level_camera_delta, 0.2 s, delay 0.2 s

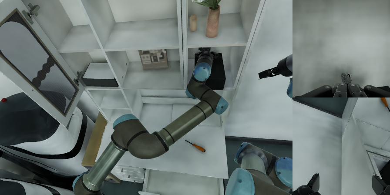R 453 709 586, -7 87 49, -98 1 -17, 87. L 231 754 853, 30 37 88, 95 -6 -30, 0. Camera 1388, -15 79 59, 98 18 0

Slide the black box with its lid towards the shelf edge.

L501500494500500500499
